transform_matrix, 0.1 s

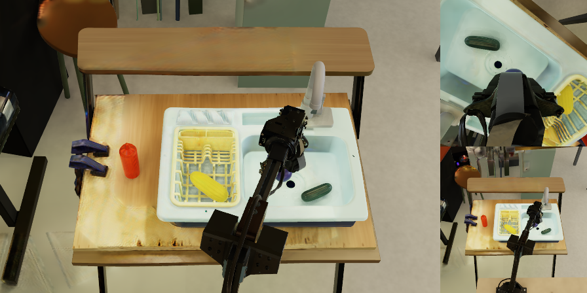R 364 -122 76, 0 0 -100, -57 82 0, 32. Camera -174 8 939, 56 -2 -83, 1 -100 2
matrix: -0.825 -0.565 -0.002 0.364 -0.565 0.825 0.001 -0.122 0.001 0.002 -1.000 0.076; gripper: 0.032

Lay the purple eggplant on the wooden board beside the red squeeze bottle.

matrix: -0.836 -0.548 0.006 0.363 -0.548 0.836 -0.017 -0.124 0.004 -0.017 -1.000 0.100; gripper: 0.000
